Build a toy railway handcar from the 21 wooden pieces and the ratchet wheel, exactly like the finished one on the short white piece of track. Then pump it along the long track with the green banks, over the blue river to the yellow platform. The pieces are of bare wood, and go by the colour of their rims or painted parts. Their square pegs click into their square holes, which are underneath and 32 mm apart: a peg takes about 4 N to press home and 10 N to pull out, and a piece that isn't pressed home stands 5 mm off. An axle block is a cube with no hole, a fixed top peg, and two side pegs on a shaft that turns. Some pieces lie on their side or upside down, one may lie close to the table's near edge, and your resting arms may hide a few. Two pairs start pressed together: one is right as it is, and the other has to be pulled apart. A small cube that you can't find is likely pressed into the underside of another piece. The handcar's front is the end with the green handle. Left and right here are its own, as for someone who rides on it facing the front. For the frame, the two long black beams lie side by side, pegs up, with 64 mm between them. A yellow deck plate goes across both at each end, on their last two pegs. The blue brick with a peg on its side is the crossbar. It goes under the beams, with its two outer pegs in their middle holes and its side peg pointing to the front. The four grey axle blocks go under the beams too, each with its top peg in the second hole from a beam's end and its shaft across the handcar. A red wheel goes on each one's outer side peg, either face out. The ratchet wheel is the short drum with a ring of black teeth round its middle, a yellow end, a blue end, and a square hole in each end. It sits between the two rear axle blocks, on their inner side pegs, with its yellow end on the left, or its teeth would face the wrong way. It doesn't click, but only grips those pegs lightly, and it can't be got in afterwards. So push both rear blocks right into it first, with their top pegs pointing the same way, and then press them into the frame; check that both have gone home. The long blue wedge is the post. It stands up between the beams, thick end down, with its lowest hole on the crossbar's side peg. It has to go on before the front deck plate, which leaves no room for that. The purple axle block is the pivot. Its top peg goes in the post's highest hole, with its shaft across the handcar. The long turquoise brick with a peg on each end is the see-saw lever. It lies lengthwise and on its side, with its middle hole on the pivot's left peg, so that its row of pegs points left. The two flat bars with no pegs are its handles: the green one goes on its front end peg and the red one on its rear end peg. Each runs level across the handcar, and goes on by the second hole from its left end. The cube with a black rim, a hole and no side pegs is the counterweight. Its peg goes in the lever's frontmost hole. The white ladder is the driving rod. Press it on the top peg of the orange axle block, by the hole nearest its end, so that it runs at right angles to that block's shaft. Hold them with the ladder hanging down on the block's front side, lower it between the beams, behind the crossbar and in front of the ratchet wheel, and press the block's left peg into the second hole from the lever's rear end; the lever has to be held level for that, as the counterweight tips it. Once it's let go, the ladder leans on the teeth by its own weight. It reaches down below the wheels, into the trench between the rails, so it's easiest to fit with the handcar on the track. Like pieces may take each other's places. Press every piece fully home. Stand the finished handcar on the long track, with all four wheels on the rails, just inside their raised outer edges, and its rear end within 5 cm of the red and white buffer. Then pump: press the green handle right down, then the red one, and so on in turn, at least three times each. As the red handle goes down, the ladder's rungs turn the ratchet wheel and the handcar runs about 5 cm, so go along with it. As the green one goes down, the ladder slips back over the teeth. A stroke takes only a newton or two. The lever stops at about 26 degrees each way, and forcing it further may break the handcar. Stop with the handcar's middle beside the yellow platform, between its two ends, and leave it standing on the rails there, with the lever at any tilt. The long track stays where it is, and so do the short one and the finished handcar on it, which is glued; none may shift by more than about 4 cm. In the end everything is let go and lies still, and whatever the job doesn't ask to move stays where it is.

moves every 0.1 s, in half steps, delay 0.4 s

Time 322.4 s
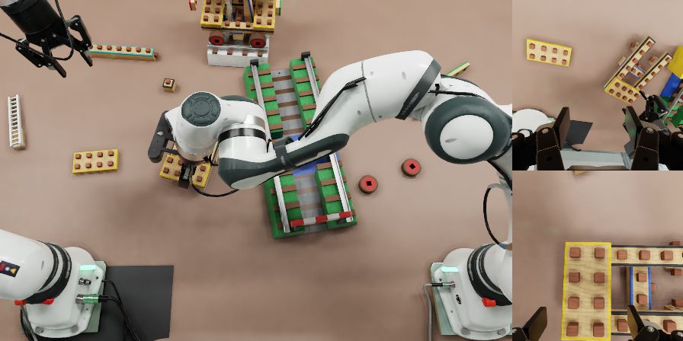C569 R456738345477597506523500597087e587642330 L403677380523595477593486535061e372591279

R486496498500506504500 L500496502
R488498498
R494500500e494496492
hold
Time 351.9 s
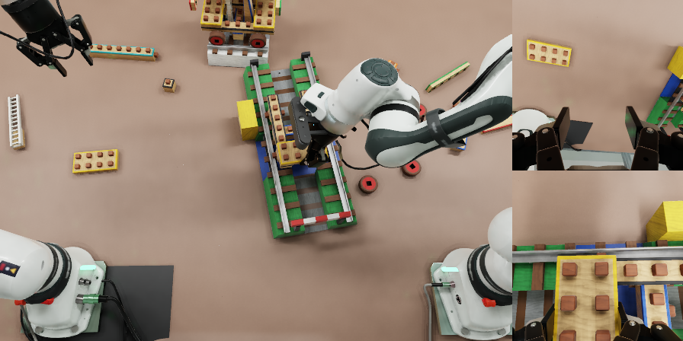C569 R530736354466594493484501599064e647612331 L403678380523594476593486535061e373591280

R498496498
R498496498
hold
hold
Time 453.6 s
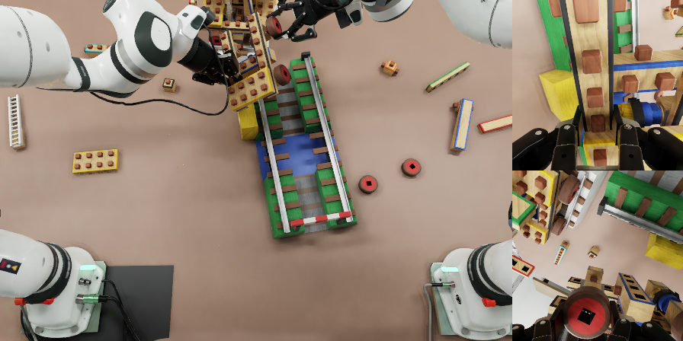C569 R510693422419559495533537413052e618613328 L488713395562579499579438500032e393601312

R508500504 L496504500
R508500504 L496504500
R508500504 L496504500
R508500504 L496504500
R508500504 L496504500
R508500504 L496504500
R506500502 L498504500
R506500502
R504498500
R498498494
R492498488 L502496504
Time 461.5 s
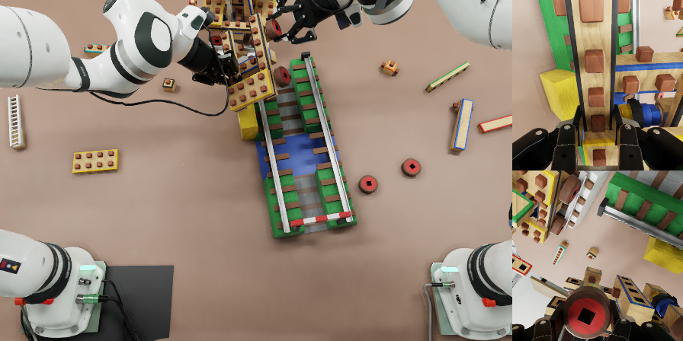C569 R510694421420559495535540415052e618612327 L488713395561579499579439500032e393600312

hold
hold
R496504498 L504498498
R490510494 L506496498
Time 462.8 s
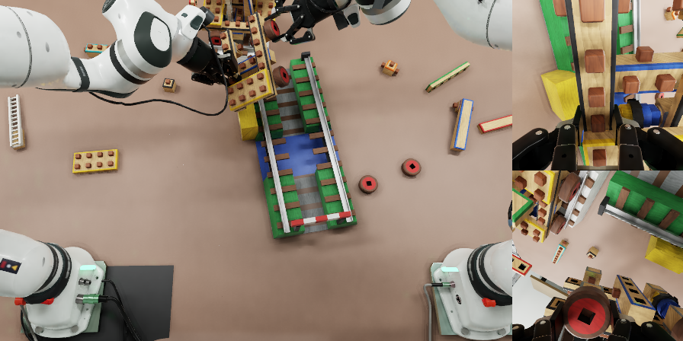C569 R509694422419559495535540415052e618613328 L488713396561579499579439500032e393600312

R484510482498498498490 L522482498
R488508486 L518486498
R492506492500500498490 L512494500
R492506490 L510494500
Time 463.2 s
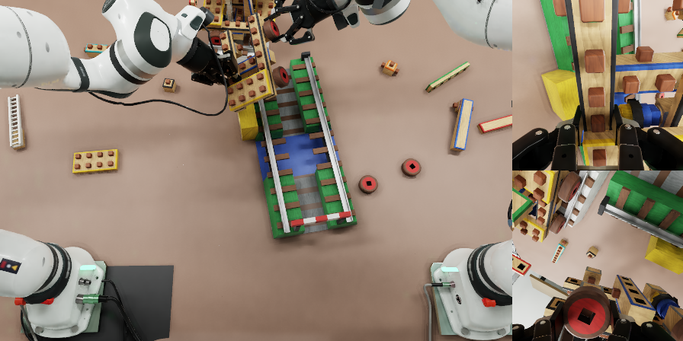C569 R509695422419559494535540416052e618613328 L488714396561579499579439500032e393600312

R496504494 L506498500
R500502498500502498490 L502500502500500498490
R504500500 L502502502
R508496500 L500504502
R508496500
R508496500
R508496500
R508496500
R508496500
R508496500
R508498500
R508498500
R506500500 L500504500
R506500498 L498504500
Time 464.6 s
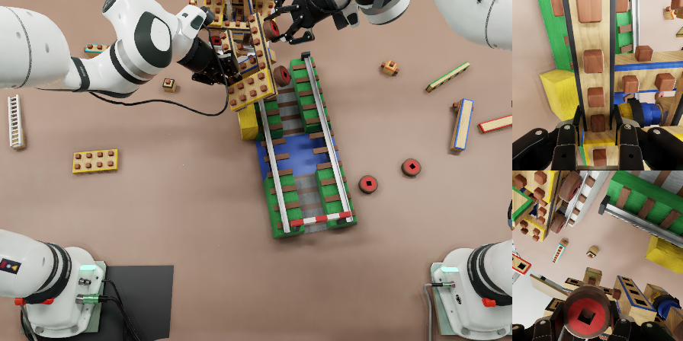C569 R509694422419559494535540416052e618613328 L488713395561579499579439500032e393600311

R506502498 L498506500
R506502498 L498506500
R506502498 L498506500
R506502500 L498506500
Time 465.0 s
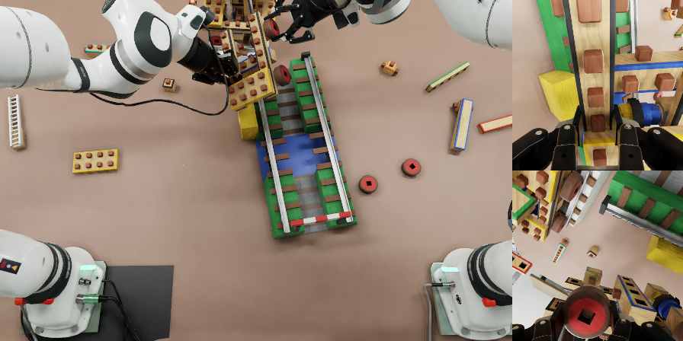C569 R509694422419559495535541416052e618613328 L488713396562578500578438499032e393600311

R506502500 L498506500
R504502500 L496506500
L496504502
L496504502
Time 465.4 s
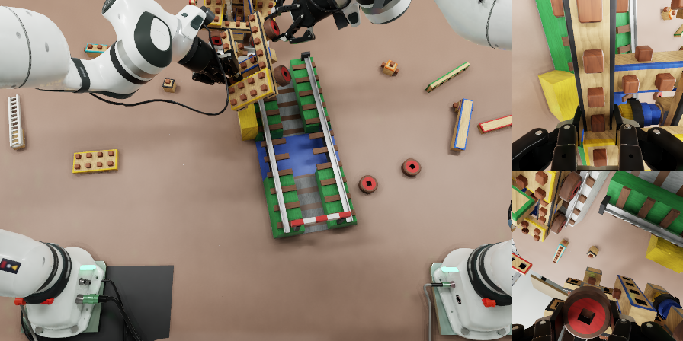C569 R509694422419559495535540415052e618613328 L489713395562578500578438499032e393600311

L496502502
L496502500
L498502500
hold
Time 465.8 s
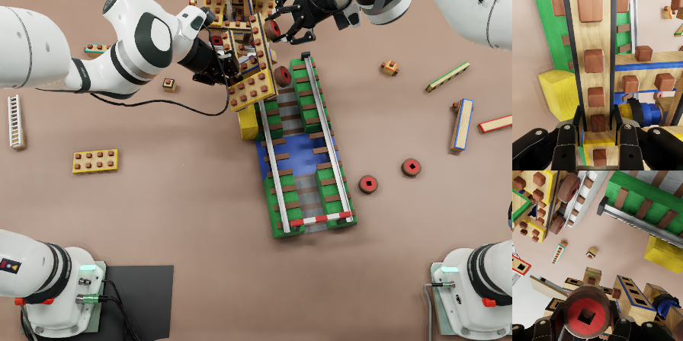C569 R510694421420559495535540415052e618613328 L489713395562578499578438499032e393600312

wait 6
R500498502500500500518
R500498502500500500518
R500498502500500500518
R500500500500500500511
R496502492 L498498504
R494504490 L498494504
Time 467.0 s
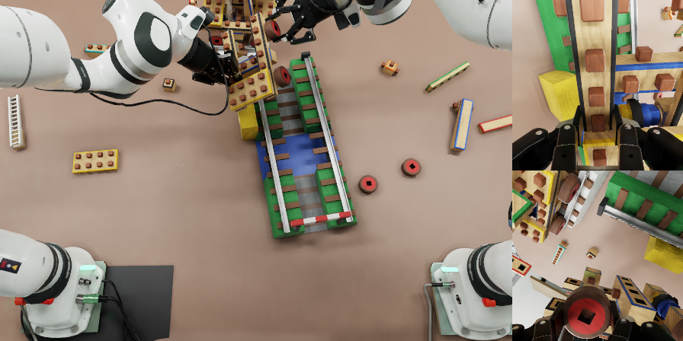C569 R510694421420559495535540415055e618613328 L488713395562578499578438499032e393600312

R494506490 L500492504
R494504490 L500494504
R494504492 L500494504
R494504494 L500494504
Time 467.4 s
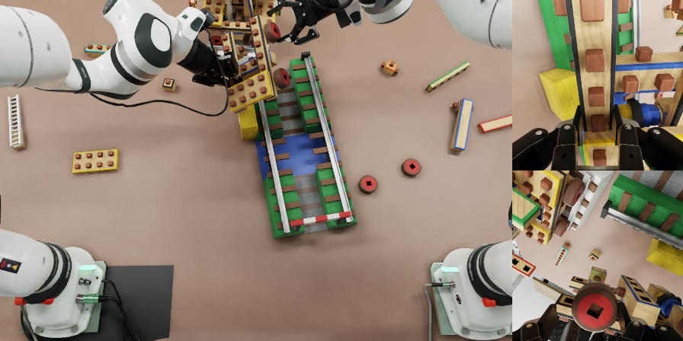C569 R511693423420559497534541415070e618612327 L488714395562578498578438500032e393601312

R496502496 L500494504
R522488496 L500494504
R546472496 L500494502
R574490468504496490500 L498496500
R596512438510492480500 L498496500
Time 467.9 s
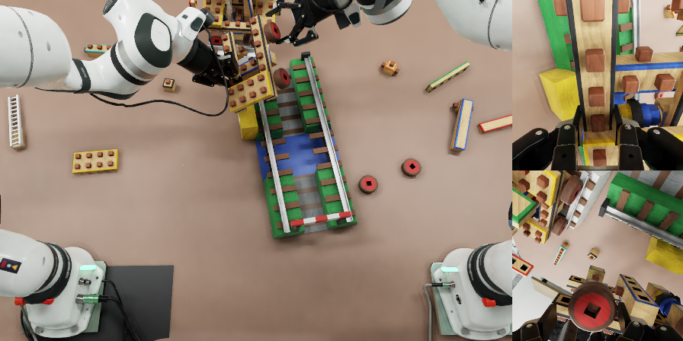C569 R510694422420559496534540415070e618612327 L488714395562578499578438500032e393601312

R604540406514488470500
R604556386518486466500
R604564380522484464506
R604568382524484464506
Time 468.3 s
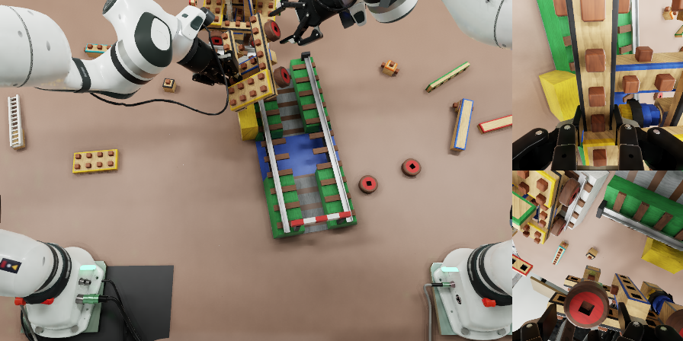C569 R514693421421561495536540415070e620610325 L488714396562578499578438500032e393601312

R602568384524484464505 L508496498512510504490
R600566386522482464500 L516492498524522506490
R600564388522482464500 L526486498540538510490
R598562390520480466500 L534484496548548510490
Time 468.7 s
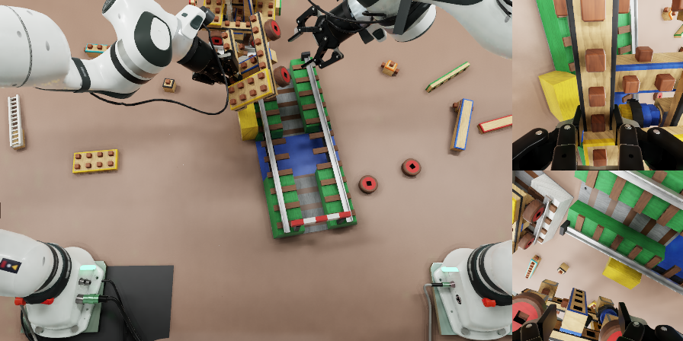C569 R527702406432573493547537420073e623603315 L488713396562578499578438500032e393601312

R596560392520480466500 L540480496556558514490
R596558392520480466500 L542480496562564516490
R594558394518480466500 L542478498564568520490
R592556392516480466500 L544478498564570522490
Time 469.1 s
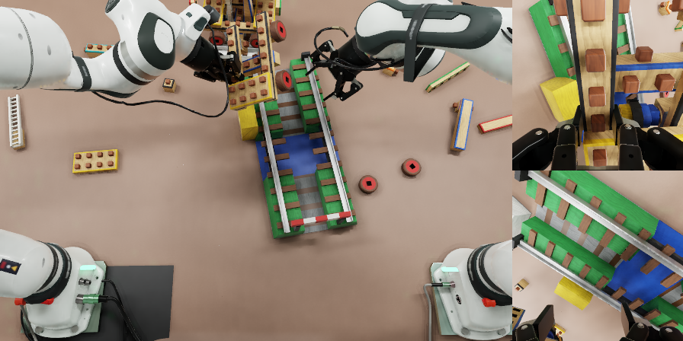C569 R541714388447585494560532427075e625597303 L490712396560580502579441484032e393600311

R590554392516482466500 L544478498564572524490
R588554394516482466500 L544476500562574524490
R586552394514482466500 L544478502562574526490
R586552396514482468500 L542478504560574528490
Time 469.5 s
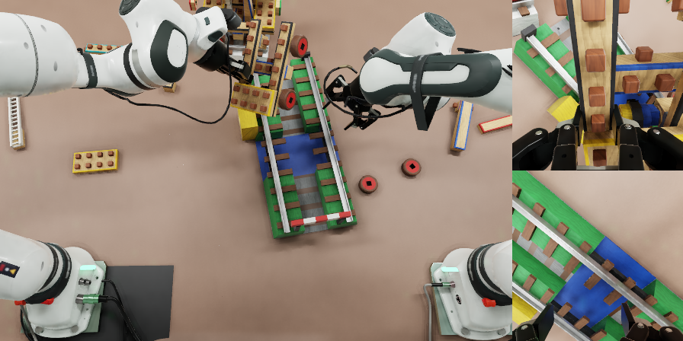C569 R554725372464593494573524436075e627594294 L496709396554583510572459444032e395600309

R584552398512480468500 L542478506558574532490
R584552400512480468500 L542478506558574534490
R562558428510486476500 L544478508556574536490
R542566458510490486500 L546480508554576536490
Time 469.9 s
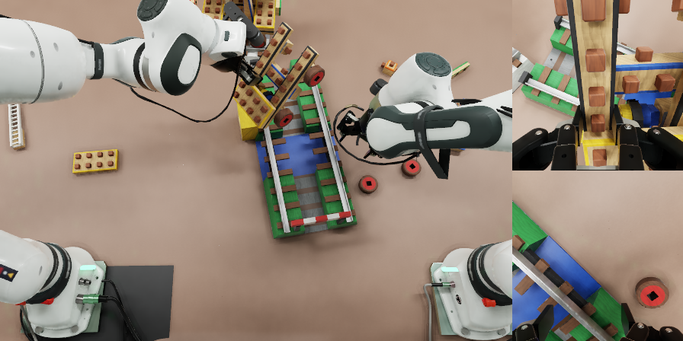C569 R568737355483598495582512445075e628592287 L502705395548586518549491413032e397600307

R522544490508494494500 L546482508552576538490
R506530506 L546486508550576542490
R492516512 L546488510546574544490
R486508514 L548490510544572546490
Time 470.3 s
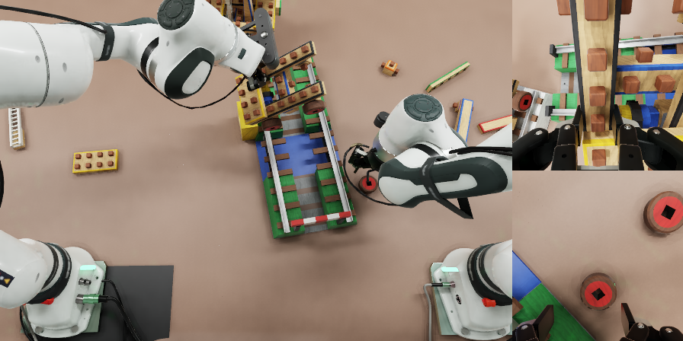C569 R579747339499600497588499452075e627592283 L508700394541587528513524404032e399600306

R482504514 L548494512540568544490
R482504514 L548500514536562542490
R484504512 L544506516530556540490
R488504508 L542508518528550536490
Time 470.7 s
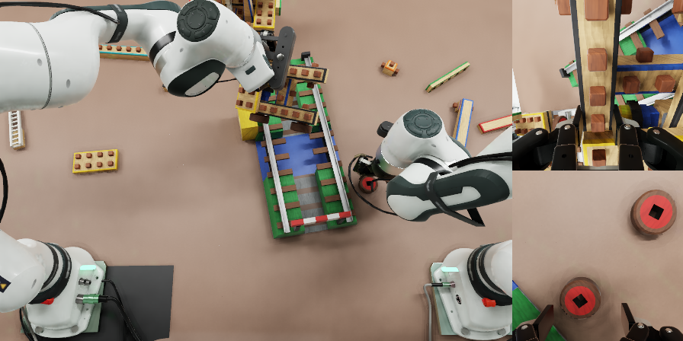C569 R583751337502600499589498454075e627592285 L513695393536586536471547417032e401600305

R492504506 L538510518524544532490
R496502502 L536510518520538530490
L528514516512526522490
L522516516508518516490
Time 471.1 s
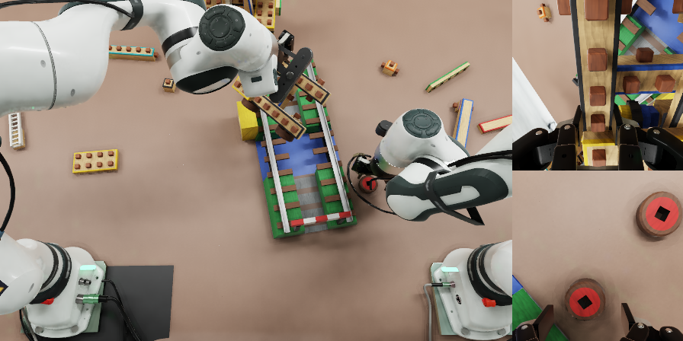C569 R582751339501600500589499454075e626593286 L518692393530585543440552439032e403601305

L518520516504512510490
L514522516502508508490
L512522514502506506490
L512520514502506506490
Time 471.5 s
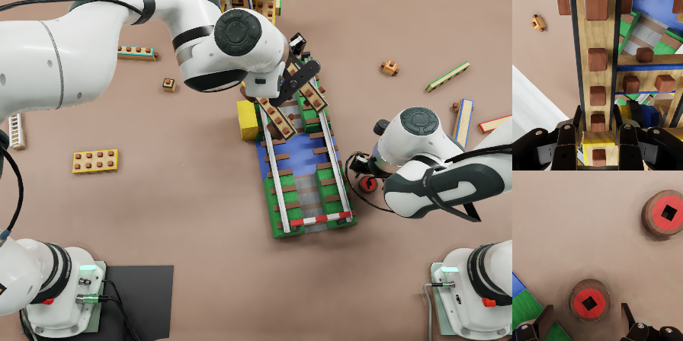C569 R581752339501600499589499454075e626593288 L521691393527585546426549454032e405602306

L514518512502506504490
L512514508
L508506504
hold
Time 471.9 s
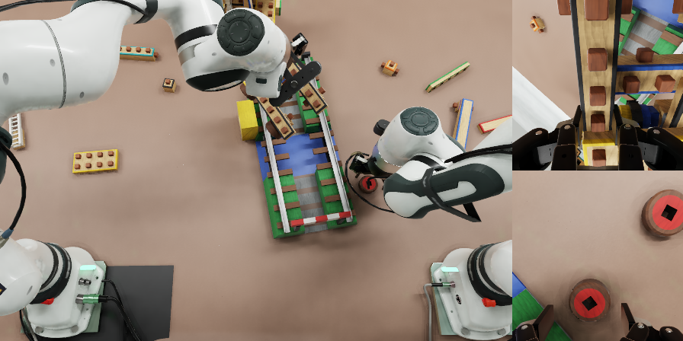C569 R581752339501600499589499454075e626593288 L521691394527585546424548457032e405602307

L498494498
L496494498
L494494498
L494496496
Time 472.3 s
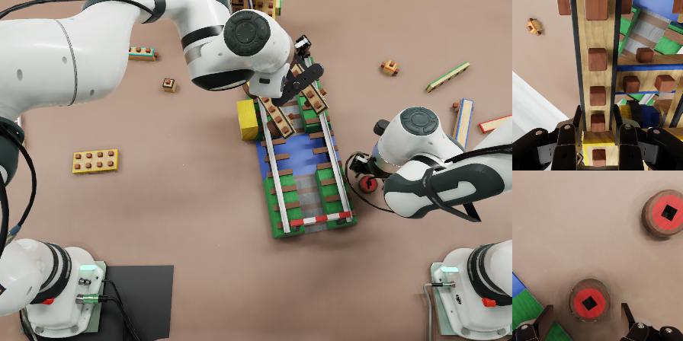C569 R581752339501600499589499454075e626593288 L523694395527585546422547459032e407604309

L494496496
L494496496
L494496496
L494496496
L494498496
L494498496
L494500496
L492502496
L494504496
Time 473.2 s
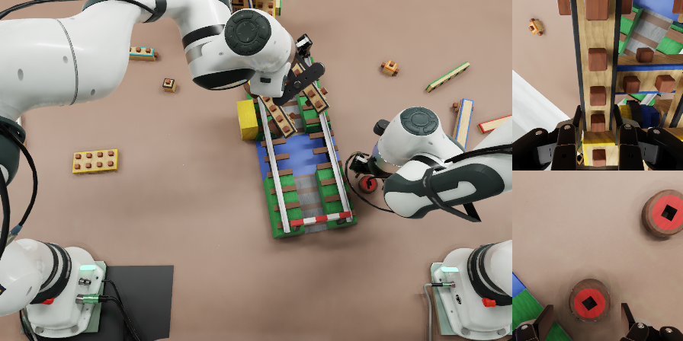C569 R581752339501600499589499454075e626593288 L523693396527585546422547459032e407604309

L496504498
L498502498
hold
hold
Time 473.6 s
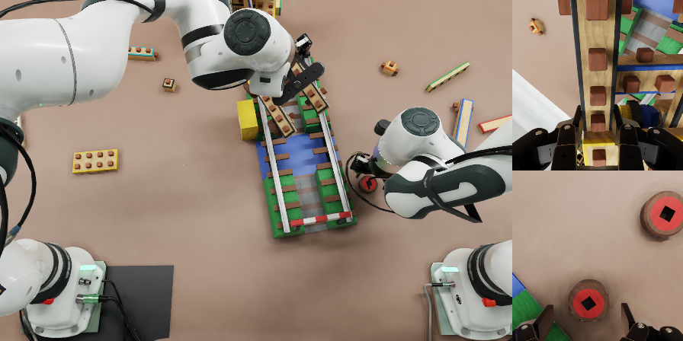C569 R581751339501600500589499454075e626593288 L523693395527585546422547459032e407604309

hold
R498512500
R500522500
R500528502500498500500
R498528502
R498534502
R496538504498506504500
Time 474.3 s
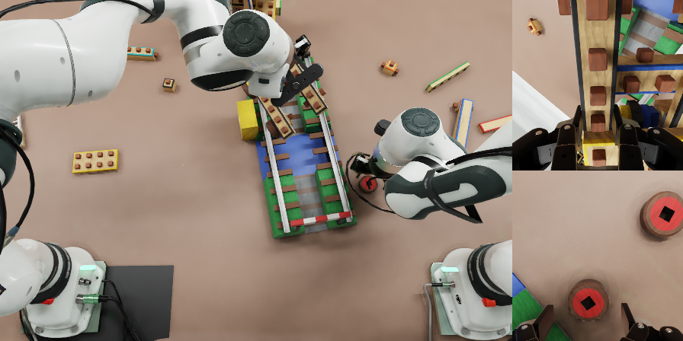C569 R581751339501600500589499455075e626593287 L522693395526585546422547459032e407604308

R496540506496506504500
R496542504494506504500
R496540504494506504500
R494536506494506504500
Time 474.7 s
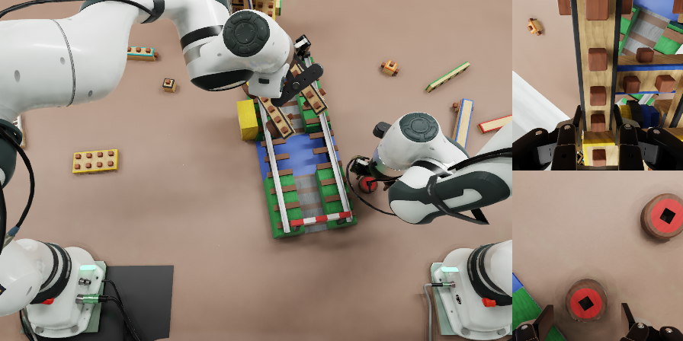C569 R581752339502600503590499457075e626593288 L522693395526585546422547459032e407604308

R494534506494506504500
R492528506494506504500
R490526506494506504500
R490524508496506504500
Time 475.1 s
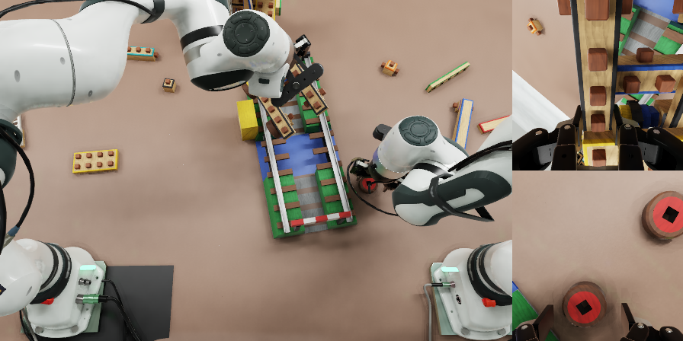C569 R582755338502600503590499457075e625594291 L522693395526585546422547459032e407604308

R490522508496506504500
R490522508496506502500
R492522504494504502500
R492520502494504502500
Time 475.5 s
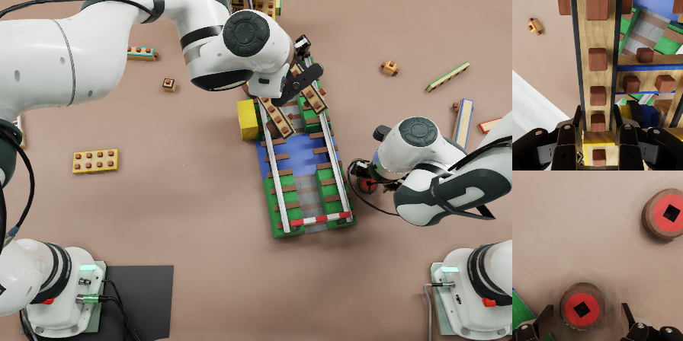C569 R582756338502600503590499457075e625594294 L522693395526585546422547459032e407604308

R496516498
R498512496
R500504496
hold
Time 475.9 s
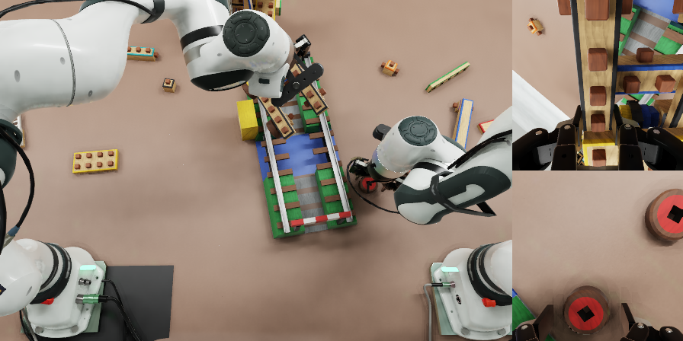C569 R581757340501600503589500455075e625595296 L523693395527585546422547459032e407604308

R502494500
R504494500
R504494500
R504494500
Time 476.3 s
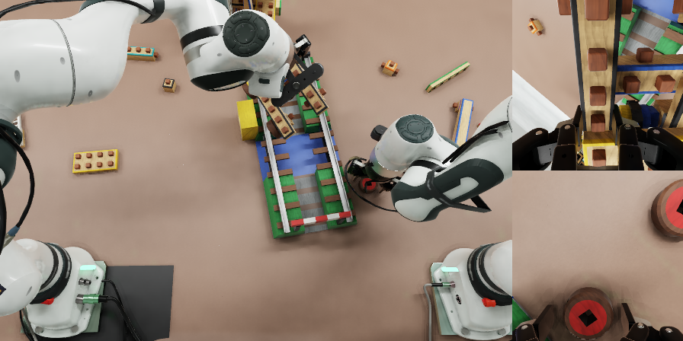C569 R581759339500600500589500454075e624596300 L523693395527585546422547459032e407604308

R504494500
R504494500
R504494500
R504494500
R504494500502500498460
R504494500502500498460
R504494498502500498460
R506496498500500498460
R506498494500500498460
R504500494498500498460
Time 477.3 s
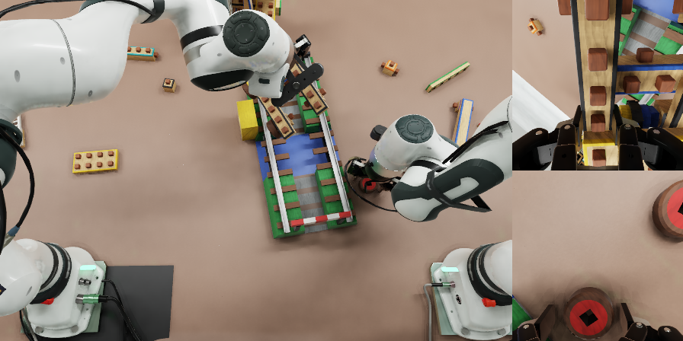C569 R580759339500600500589500455065e624596300 L523693395527585546422547459032e407604308

R502500496498500498460
hold
hold
hold
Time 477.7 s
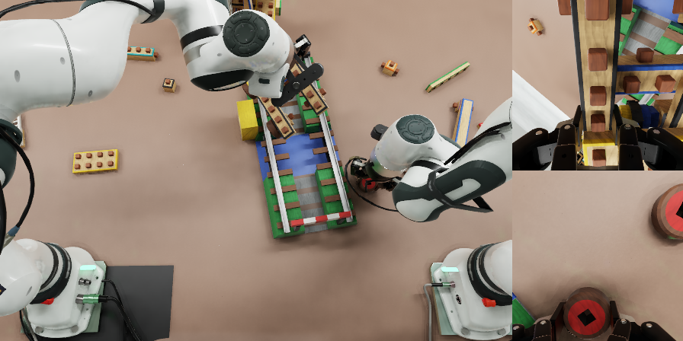C569 R581759340500600501589500455052e624596299 L523693395527585546422547459032e407604308

hold
hold
hold
hold
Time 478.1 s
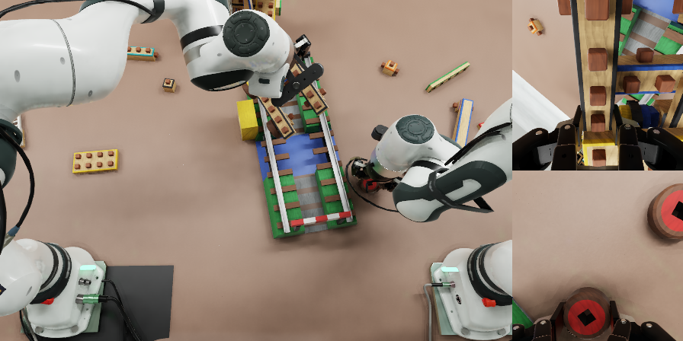C569 R581759339501600501589499455052e624596299 L523693395527585546422547459032e407604308

hold
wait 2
R500470500
R500442498
R494414516498494506490
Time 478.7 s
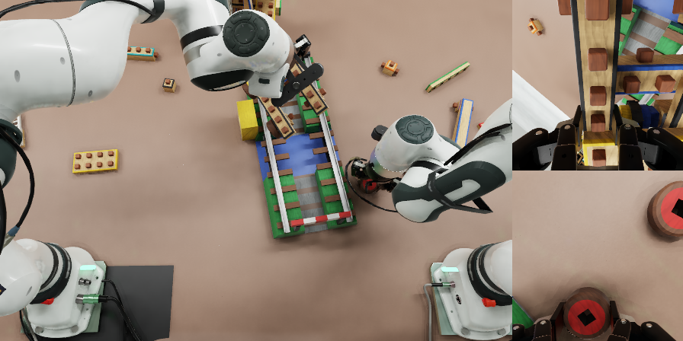C569 R581759339501600500589499454052e624595298 L523693395527585546422547459032e407604308

R490394538500490510490
R478388572496482520490
R464392594492478530490
R454400610486476536490
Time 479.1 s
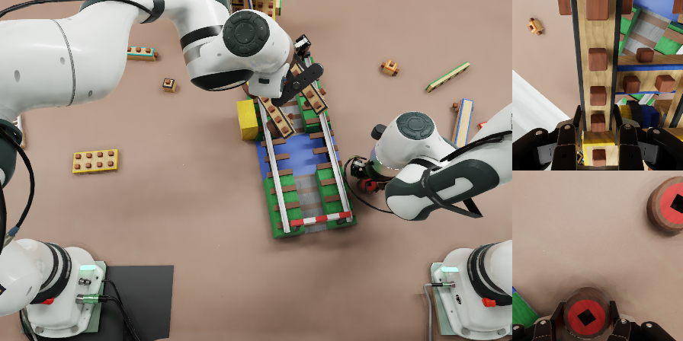C569 R580755338500600497589499454052e625594294 L523693395527585546422547459032e407604308

R452410620484474540490
R450418624484474540490
R448424626484476542490
R448434630484476542490
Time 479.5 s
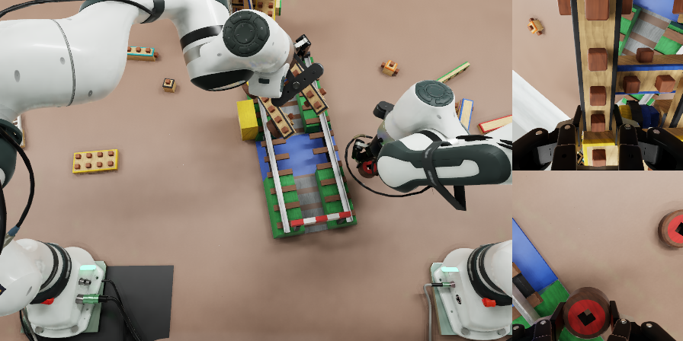C569 R576738346490599494592508462052e629592280 L523693395527585546422547459032e407604308

R452442638484476542490
R456448644484478540490
R458452650486480540490
R460454652486480542490
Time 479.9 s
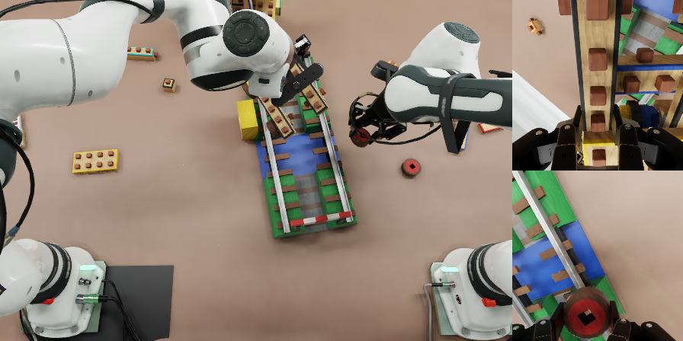C569 R567720360469594485593527475052e632592282 L523693395527585546422547459032e407604308

R460456654488482544490
R464458656490482544490
R466458658490484544490
R466460658490484544490
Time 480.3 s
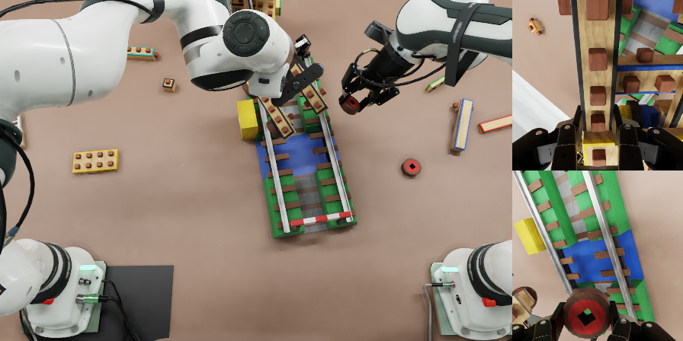C569 R557704375451584475587547486052e631593293 L523693395527585546422547459032e407604308

R468462660492486544490
R476490634492492534490
R484520604494496522490
R492542576494500512490
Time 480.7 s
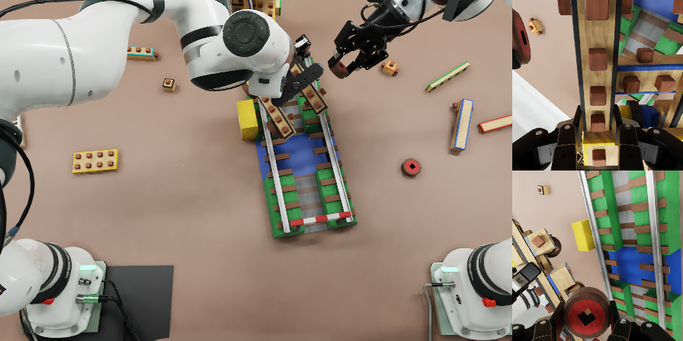C569 R548689391435568466574567494052e630599309 L523693395527585546422547459032e407604308

R496548556494502506490
R502546550494502504490
R506544548494504504490
R508546550494504504490
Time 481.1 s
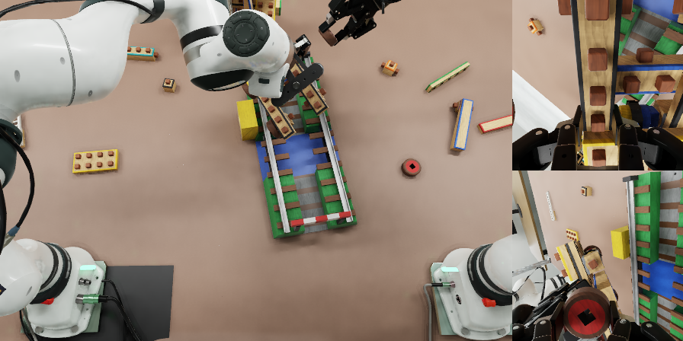C569 R541679405427555460561579498052e629606323 L523693395527585546422547459032e407604308

R510550550494506504490
R516554548494506502490
R520556546494506500490
R524556542494506498490
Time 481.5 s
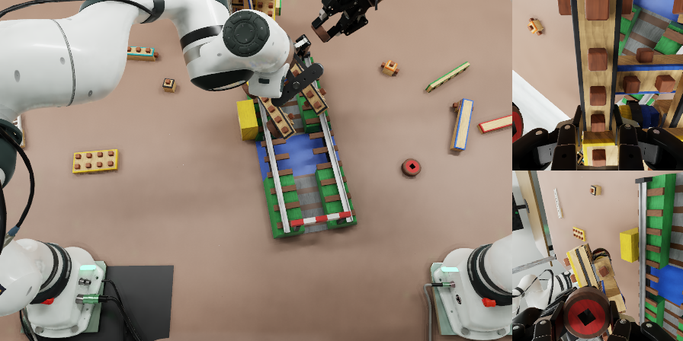C569 R537678406425552458557582499052e628609326 L523693395527585546422547459032e407604308

R526556542492506496490
R526556542492508496490
R526556542494508496490
R526556538494508496490
